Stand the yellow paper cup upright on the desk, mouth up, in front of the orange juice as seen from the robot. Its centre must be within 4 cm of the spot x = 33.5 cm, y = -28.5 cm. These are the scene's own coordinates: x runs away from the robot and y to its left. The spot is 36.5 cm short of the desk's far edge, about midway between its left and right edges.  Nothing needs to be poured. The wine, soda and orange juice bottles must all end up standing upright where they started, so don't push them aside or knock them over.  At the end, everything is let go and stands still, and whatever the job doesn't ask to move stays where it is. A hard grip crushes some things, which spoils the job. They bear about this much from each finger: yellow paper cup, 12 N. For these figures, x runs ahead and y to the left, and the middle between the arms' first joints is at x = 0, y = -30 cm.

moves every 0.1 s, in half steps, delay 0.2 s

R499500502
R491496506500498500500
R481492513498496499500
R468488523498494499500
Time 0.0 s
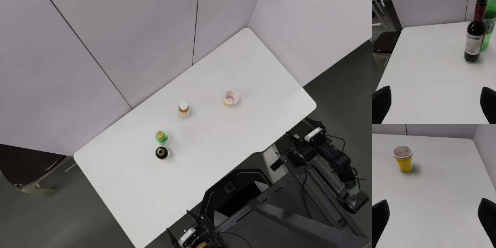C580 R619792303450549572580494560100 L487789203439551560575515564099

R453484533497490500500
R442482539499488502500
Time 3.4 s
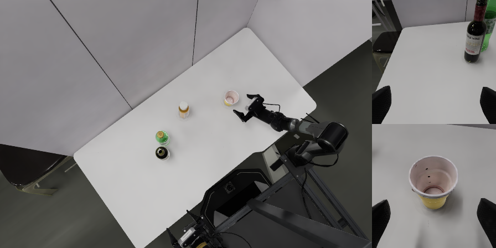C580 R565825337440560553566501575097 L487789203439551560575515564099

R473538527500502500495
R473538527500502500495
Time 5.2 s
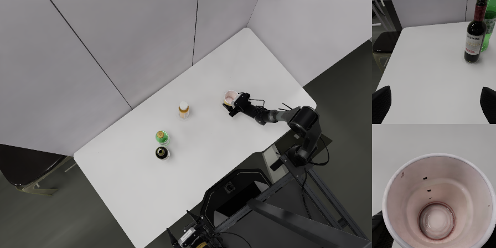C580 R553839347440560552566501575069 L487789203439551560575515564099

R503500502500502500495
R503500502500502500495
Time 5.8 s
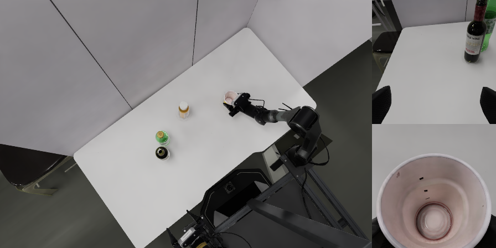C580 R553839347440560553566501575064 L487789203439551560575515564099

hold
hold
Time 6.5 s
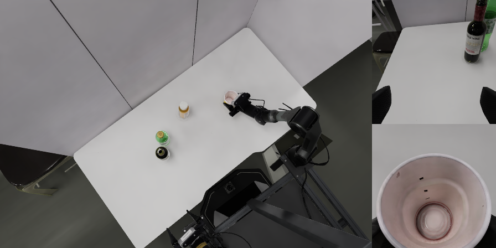C580 R553839347440560553567501575063 L487789203439551560575515564099

R483454473498492499500
R486474482500494500500
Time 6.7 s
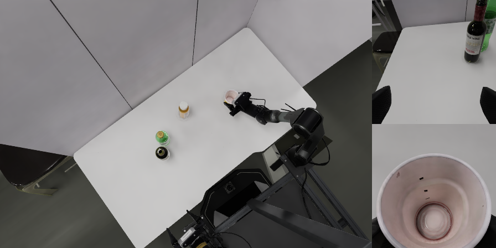C580 R553835346440560552566501575063 L487789203439551560575515564099

R492488491
R492490494
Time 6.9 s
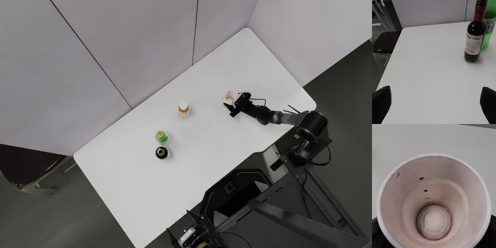C580 R552831344439561551565501576063 L487789203439551560575515564099

R492490494
R492490494
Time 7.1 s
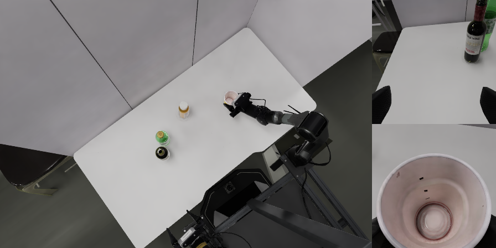C580 R552831344439561551564501576063 L487789203439551560575515564099

R494492498
R496494499
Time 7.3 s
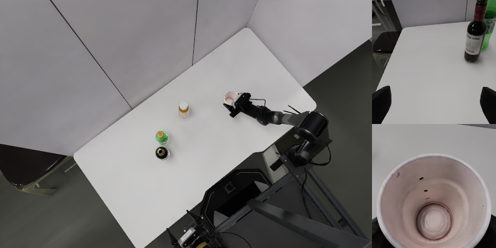C580 R552831344439561551564501577063 L487789203439551560575515564099

hold
hold
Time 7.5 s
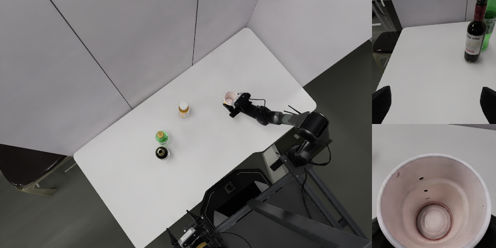C580 R551830344438561550564501577063 L487789203439551560575515564099

hold
hold
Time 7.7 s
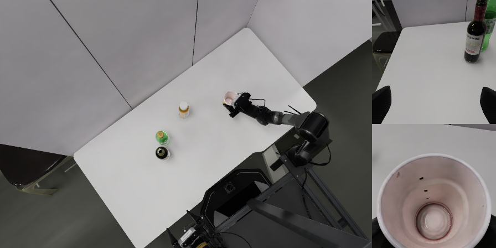C580 R551830344438560550564501577063 L487789203439551560575515564099

R483500475500492500500
R468498449500484500500
R464498444500484500500
R462500437500482500500
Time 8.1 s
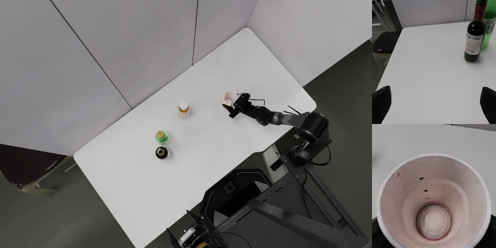C580 R550830342437560549562501578063 L487789203439551560575515564099

R461504432498480499500
R461504429498480499500
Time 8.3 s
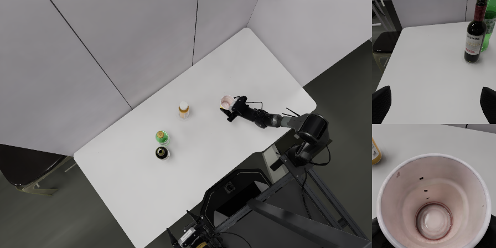C580 R545829336434560545557501582063 L487789203439551560575515564099

R460506426498478499500
R459506425498478499500
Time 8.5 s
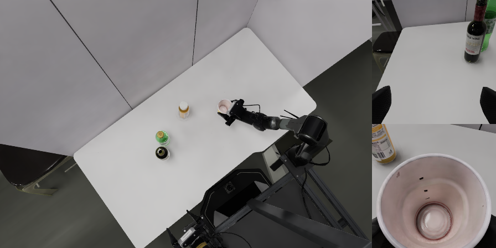C580 R541829330431560541551501586063 L487789203439551560575515564099

R456506428498480499500
R455506427498478499500
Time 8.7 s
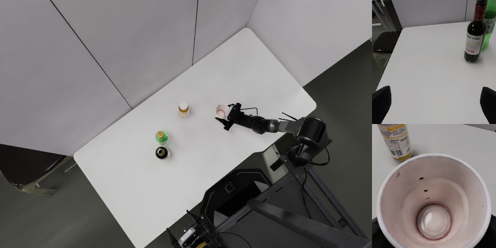C580 R538829323428560536545501589063 L487789203439551560575515564099

R455510427500478497500
R458514429500480497500
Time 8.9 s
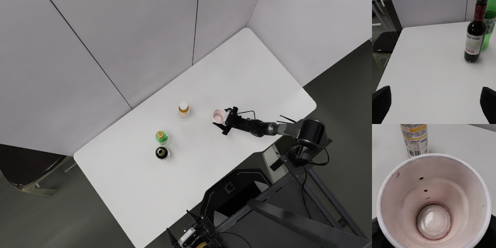C580 R535828319426559533541501591063 L487789203439551560575515564099

R457518426500478497500
R456520425500478497500
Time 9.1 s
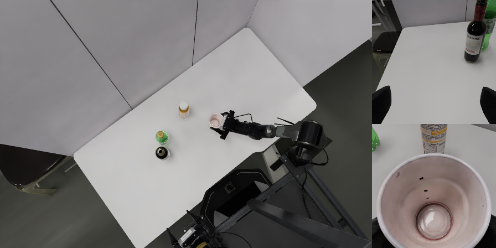C580 R531828313424559528535501594063 L487789203439551560575515564099

R458520429500480497500
R473518453500486497500
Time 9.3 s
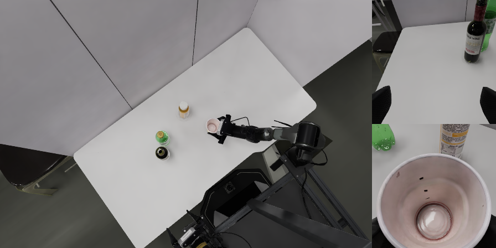C580 R527828307423559523529501596063 L487789203439551560575515564099

R481528466498490496500
R484538471498490496500
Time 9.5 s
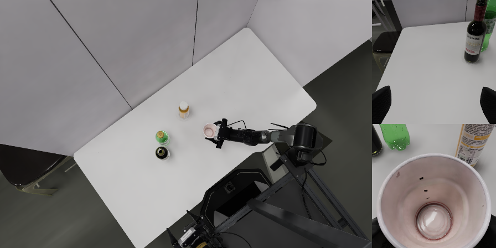C580 R524829301421559519524501597063 L487789203439551560575515564099

R486542472500490497500
R485536474500492500500
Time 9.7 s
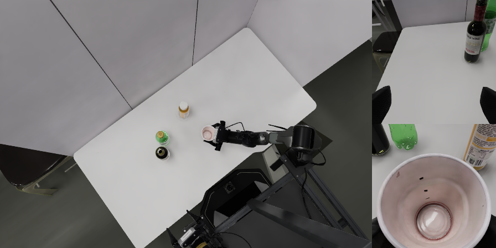C580 R522830298421559517521501598063 L487789203439551560575515564099

R485526479500494500500
R487520483
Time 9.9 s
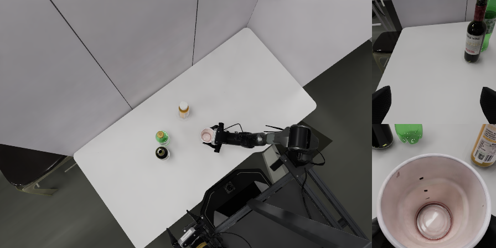C580 R521834296422561515519501598063 L487789203439551560575515564099

R489518487499496502500
R493516492
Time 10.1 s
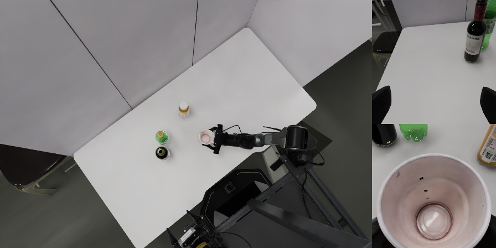C580 R520835294422561513517500599063 L487789203439551560575515564099

R495518496
R497520498
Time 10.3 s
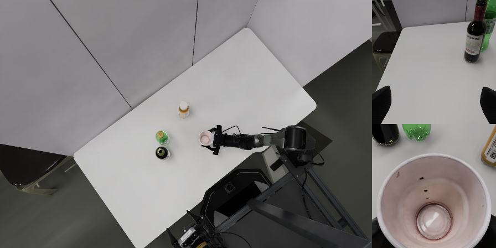C580 R519836293421561513516501599063 L487789203439551560575515564099

R498524499
R498518499
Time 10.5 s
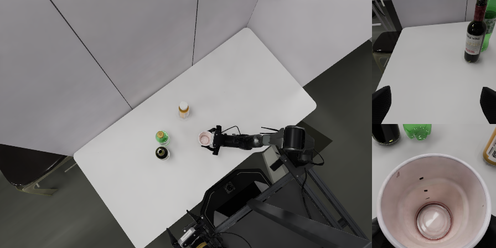C580 R519837293421560512516501599063 L487789203439551560575515564099

R498512499
R500508497
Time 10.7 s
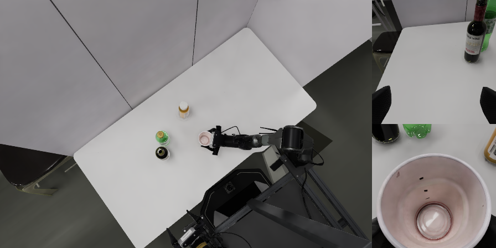C580 R519838293421560512516501599063 L487789203439551560575515564099

R500508497
R500508497
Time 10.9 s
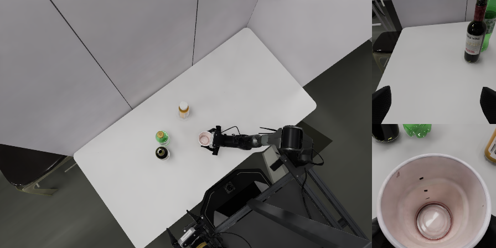C580 R519839293421560512516501599063 L487789203439551560575515564099

R501508498
R501504498
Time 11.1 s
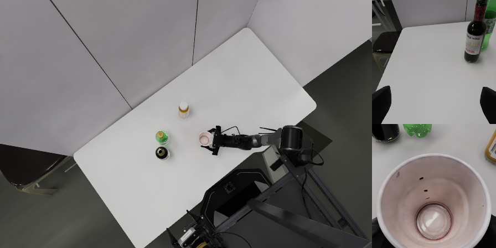C580 R519839293421560512516501599063 L487789203439551560575515564099

hold
hold
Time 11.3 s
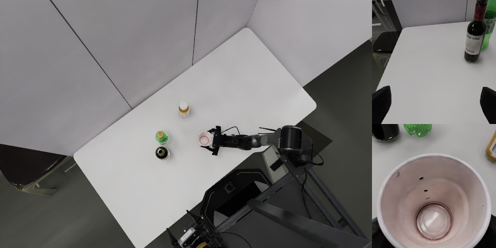C580 R519839293421560512516501599063 L487789203439551560575515564099

hold
R502502501501500498526
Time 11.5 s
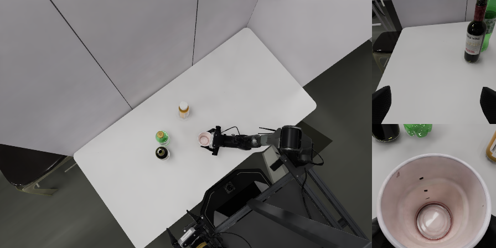C580 R519839293421560512516501599063 L487789203439551560575515564099

R502502501501500498526
R502502501501500498515
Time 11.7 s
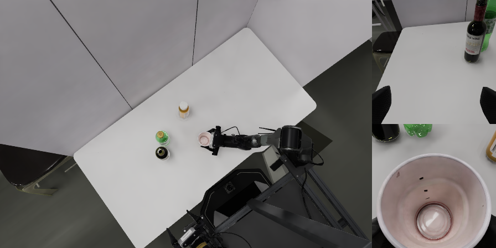C580 R519839293421560512516501599069 L487789203439551560575515564099

hold
hold
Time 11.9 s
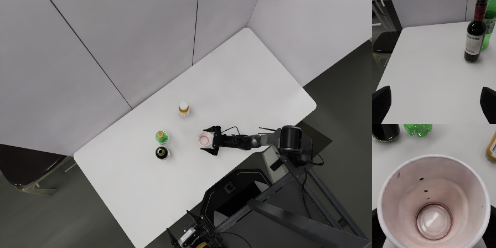C580 R519839293421560512516501599088 L487789203439551560575515564099

hold
hold
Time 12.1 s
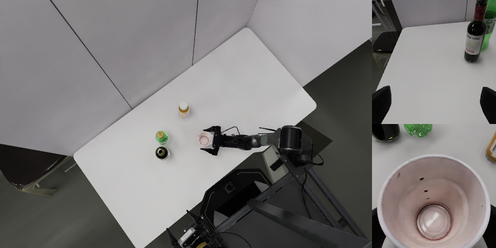C580 R519839293421560512516501599089 L487789203439551560575515564099

R521486495
R540470492
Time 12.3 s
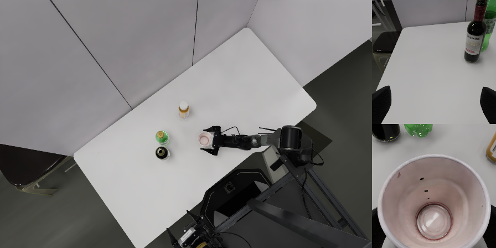C580 R519839293421560512515501599089 L487789203439551560575515564099

R559444491
R566424491
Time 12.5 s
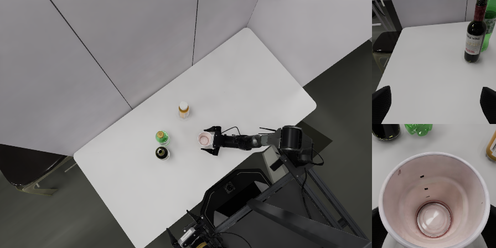C580 R520839293421560512515500599089 L487789203439551560575515564099

R563410492
R559404491
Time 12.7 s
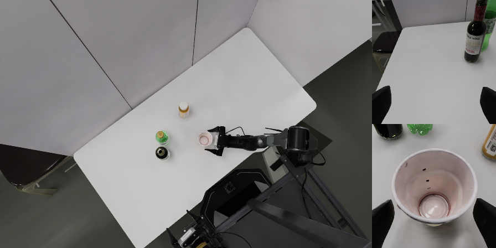C580 R525834292421561512515500599089 L487789203439551560575515564099

R536436495
R520468497
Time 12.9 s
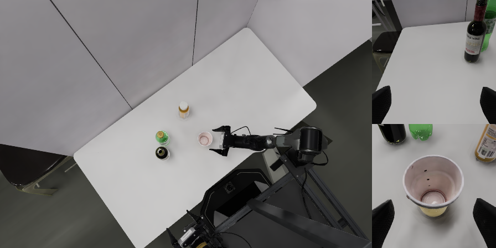C580 R530827291421560512515500599089 L487789203439551560575515564099

R508492499
R506496499
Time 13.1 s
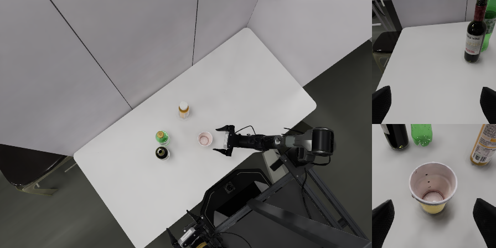C580 R533821291421560512515500599089 L487789203439551560575515564099

R503496500
R503494500
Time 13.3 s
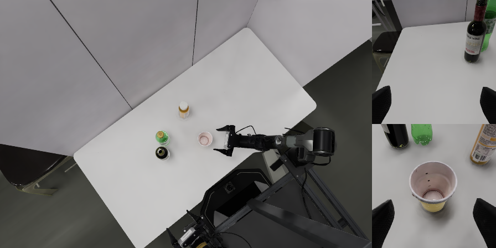C580 R533821291421560512515500599089 L487789203439551560575515564099

R503496500
hold
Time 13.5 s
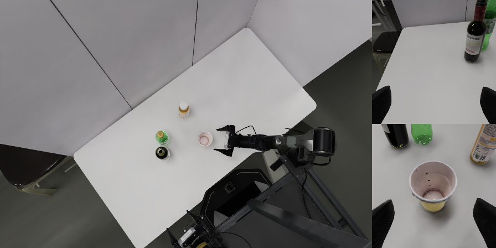C580 R534821291421560512516500599089 L487789203439551560575515564099

hold
hold
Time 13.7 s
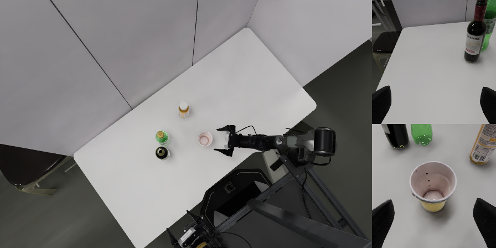C580 R534821291421560512516500599089 L487789203439551560575515564099

hold
hold
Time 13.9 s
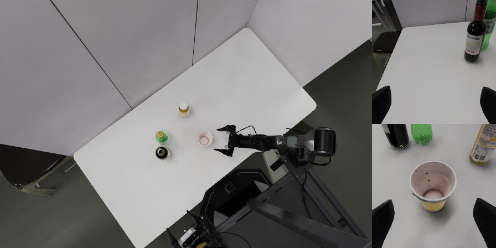C580 R534821291421560512516500599089 L487789203439551560575515564099

hold
hold
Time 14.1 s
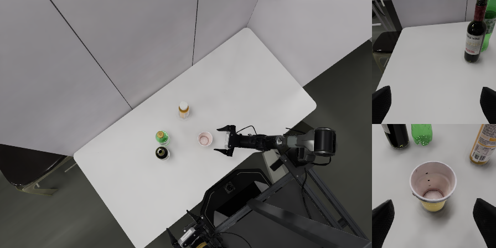C580 R534821291421560512516500599089 L487789203439551560575515564099

hold
hold
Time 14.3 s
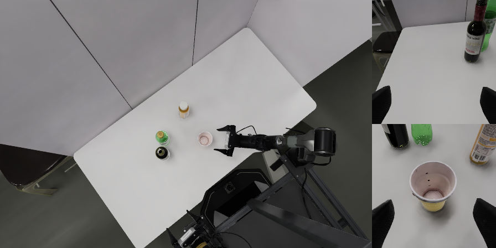C580 R534821291421560512516500599089 L487789203439551560575515564099

hold
hold
